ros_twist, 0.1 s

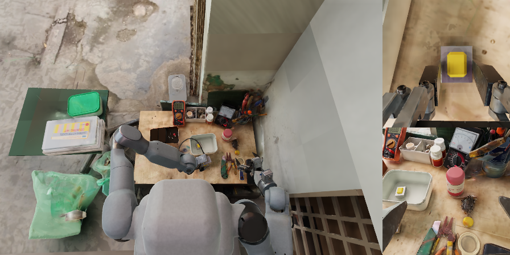R 295 -320 260, 78 25 -58, 29 -96 -2, 101. L 290 -122 22, 14 -38 -91, -94 -34 0, 34. Camera 60 -19 1337, 35 -1 -94, -2 -100 0

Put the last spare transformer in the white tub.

right_twist: {linear: {x: 0.000, y: 0.000, z: 0.000}, angular: {x: 0.00, y: 0.00, z: 0.00}}
right_gripper: {position: 0.101}
left_twist: {linear: {x: -0.001, y: 0.001, z: 0.042}, angular: {x: 0.00, y: 0.00, z: 0.00}}
left_gripper: {position: 0.000}
